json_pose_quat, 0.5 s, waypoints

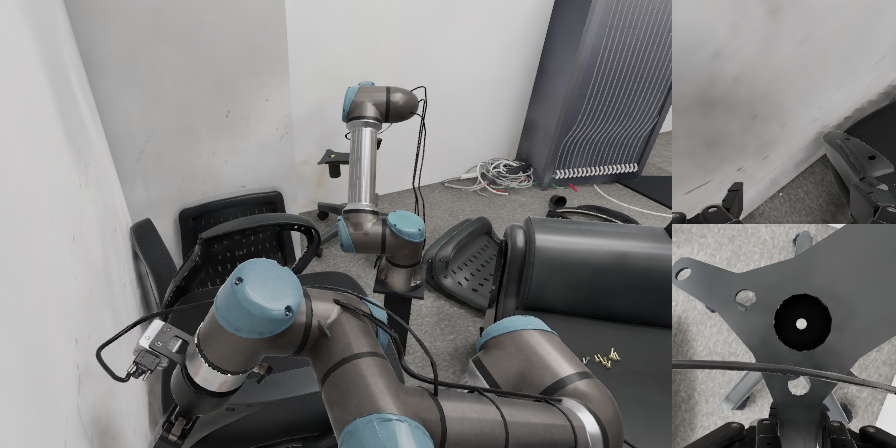R 213 -1178 406, -10 5 -99, 80 -59 -11, 31. L 256 387 746, 48 1 -88, -1 -100 -2, 88. Camera -29 683 1322, 17 -80 -57, -98 -21 0
{"right": {"position": [0.213, -1.178, 0.406], "rotation": [0.044, -0.891, -0.450, 0.036], "gripper": 0.031}, "left": {"position": [0.256, 0.387, 0.746], "rotation": [0.009, -0.969, 0.008, -0.249], "gripper": 0.088}}

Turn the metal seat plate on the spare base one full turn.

{"right": {"position": [0.208, -1.172, 0.405], "rotation": [0.044, -0.912, -0.406, 0.035], "gripper": 0.000}}
